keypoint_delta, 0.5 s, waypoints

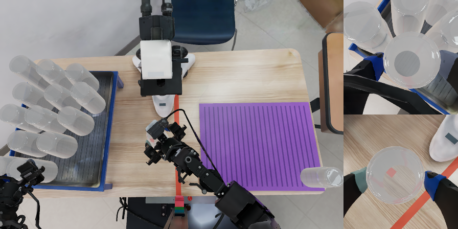R -88 743 150, -50 71 50, 71 1 71, 67. L -441 599 32, -37 72 58, 84 0 54, 60. Camera 868, -4 96 29, 100 5 0

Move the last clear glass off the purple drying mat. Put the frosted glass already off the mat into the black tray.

R502522501511500511488500488 L496521509488500492513501508
